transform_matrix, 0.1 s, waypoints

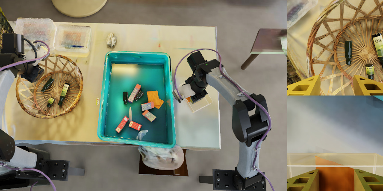R 345 -194 34, -14 19 -97, 85 52 -2, 35. L 371 437 181, 32 7 -95, -50 -83 -23, 35. Camera -7 -13 1116, 30 2 -95, 6 -100 0
right matrix: -0.507 0.851 -0.136 0.345 0.830 0.525 0.191 -0.194 0.234 -0.016 -0.972 0.034; gripper: 0.035
left matrix: 0.804 -0.502 0.319 0.371 -0.548 -0.834 0.069 0.437 0.232 -0.230 -0.945 0.181; gripper: 0.035

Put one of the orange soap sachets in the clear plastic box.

right matrix: -0.520 0.845 -0.127 0.344 0.826 0.535 0.176 -0.202 0.217 -0.013 -0.976 0.028; gripper: 0.032
left matrix: 0.811 -0.490 0.320 0.370 -0.537 -0.840 0.077 0.437 0.231 -0.235 -0.944 0.182
